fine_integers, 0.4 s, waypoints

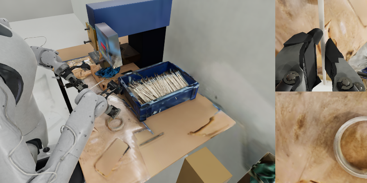R 371 -100 109, 41 51 -76, 47 -83 -30, 108. L 286 50 142, 42 -74 -52, -28 -65 71, 2. Camera 212 -709 751, 35 67 -66, 88 -47 0
37096,-10045,10852,-25351,-5310,-7454,10845,28591,4982,14173,21879,-871,6523,216

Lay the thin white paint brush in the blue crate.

36710,-8705,12107,-24531,-3867,-6943,4239,28858,3467,14362,21586,376,5805,0
